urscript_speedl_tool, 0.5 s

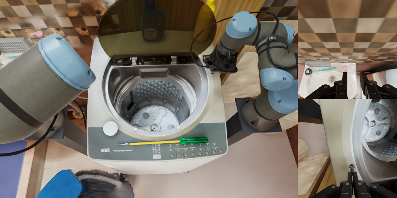R 270 759 484, -1 99 12, -99 -2 11, 4. L -537 399 637, -2 86 50, 100 0 4, 27. Camera 824, -2 92 40, 100 2 0

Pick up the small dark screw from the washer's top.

speedl(in_tool([0.049, 0.137, -0.177, 0.03, 0.05, 0.51]), a=5) # right
rq_move(255) # right
speedl(in_tool([0.000, 0.000, 0.000, 0.00, 0.00, 0.00]), a=5) # left
rq_move(175) # left
